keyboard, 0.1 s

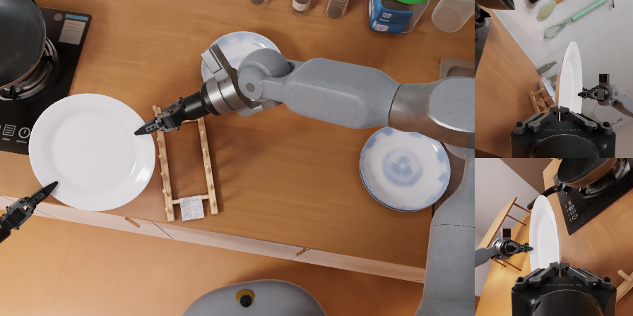R -205 892 318, -87 45 -21, 21 71 67, 4. L -387 935 215, 72 4 69, 38 -86 -34, 3. Camera 1058, 0 96 28, 100 0 0

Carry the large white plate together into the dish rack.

R> d4 r4 w1 i1 j1 x4 L> d3 r1 w4 i1 j1 x3
